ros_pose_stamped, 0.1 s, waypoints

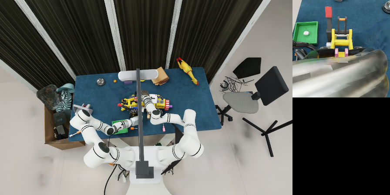R 446 57 156, -1 72 -70, 100 1 0, 24, tips -6 91 121, -20 114 148, -18 82 83, -33 77 73, -53 77 67. L 361 74 47, 69 19 -70, -1 -96 -27, 24, tips -5 94 135, 14 115 159, 19 77 104, 39 77 99, 54 76 80. Camera -154 7 1356, 45 -3 -89, -6 -100 0
right_pose: {position: {x: 0.4458, y: 0.0567, z: 0.1560}, orientation: {x: -0.647, y: -0.656, z: -0.274, w: 0.278}}
right_gripper: {position: 0.0244}
right_thumb: {thumb_x: -0.0057, thumb_y: 0.0913, thumb_z: 0.1208}
right_index: {index_x: -0.0197, index_y: 0.1136, index_z: 0.1476}
right_middle: {middle_x: -0.0180, middle_y: 0.0822, middle_z: 0.0826}
right_ring: {ring_x: -0.0326, ring_y: 0.0773, ring_z: 0.0731}
right_little: {little_x: -0.0525, little_y: 0.0772, little_z: 0.0674}
left_pose: {position: {x: 0.3609, y: 0.0740, z: 0.0471}, orientation: {x: -0.919, y: 0.055, z: -0.368, w: 0.127}}
left_gripper: {position: 0.0237}
left_thumb: {thumb_x: -0.0049, thumb_y: 0.0941, thumb_z: 0.1349}
left_index: {index_x: 0.0141, index_y: 0.1154, index_z: 0.1587}
left_middle: {middle_x: 0.0195, middle_y: 0.0768, middle_z: 0.1045}
left_ring: {ring_x: 0.0390, ring_y: 0.0770, ring_z: 0.0988}
left_little: {little_x: 0.0542, little_y: 0.0756, little_z: 0.0805}

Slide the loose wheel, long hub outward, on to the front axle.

right_pose: {position: {x: 0.4462, y: 0.0573, z: 0.1560}, orientation: {x: -0.649, y: -0.656, z: -0.272, w: 0.271}}
right_gripper: {position: 0.0000}
right_thumb: {thumb_x: -0.0058, thumb_y: 0.0911, thumb_z: 0.1210}
right_index: {index_x: -0.0197, index_y: 0.1133, index_z: 0.1474}
left_pose: {position: {x: 0.3609, y: 0.0739, z: 0.0470}, orientation: {x: -0.919, y: 0.054, z: -0.369, w: 0.127}}
left_gripper: {position: 0.0295}
left_thumb: {thumb_x: -0.0048, thumb_y: 0.0937, thumb_z: 0.1354}
left_index: {index_x: 0.0142, index_y: 0.1140, index_z: 0.1583}
left_ring: {ring_x: 0.0390, ring_y: 0.0769, ring_z: 0.0986}
